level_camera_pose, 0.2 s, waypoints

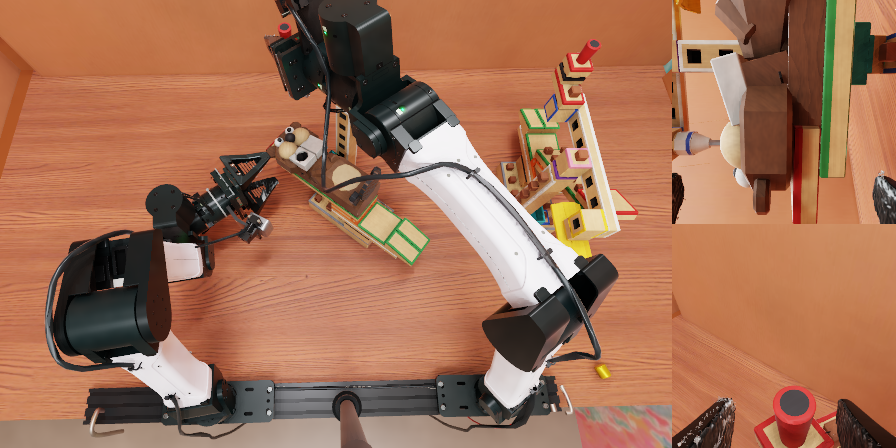R -68 416 427, -57 29 77, 80 0 59, 45. L -129 644 337, 80 0 60, 0 100 -1, 95. Camera 796, 0 94 34, 100 0 0
R483604357443529577580500559045 L468661334580500560500600499095

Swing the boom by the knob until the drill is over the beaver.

R481605360443529577580499560045 L468661334580500560500600500096
